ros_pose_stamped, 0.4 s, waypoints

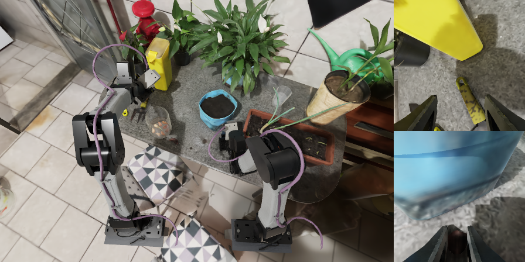R 408 -113 13, 84 17 -52, 21 -98 3, 19. L 559 255 136, 70 -12 -70, -55 -72 -42, 46. Camera -15 14 832, 46 1 -89, 4 -100 1
right_pose: {position: {x: 0.4076, y: -0.1128, z: 0.0132}, orientation: {x: -0.866, y: -0.101, z: -0.488, w: 0.038}}
right_gripper: {position: 0.0191}
left_pose: {position: {x: 0.5587, y: 0.2555, z: 0.1357}, orientation: {x: -0.849, y: 0.361, z: -0.374, w: 0.091}}
left_gripper: {position: 0.0461}

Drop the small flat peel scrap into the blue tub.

right_pose: {position: {x: 0.4093, y: -0.1061, z: 0.0312}, orientation: {x: -0.857, y: -0.099, z: -0.504, w: 0.054}}
right_gripper: {position: 0.0148}
left_pose: {position: {x: 0.5514, y: 0.1892, z: 0.1578}, orientation: {x: -0.819, y: 0.450, z: -0.319, w: 0.154}}
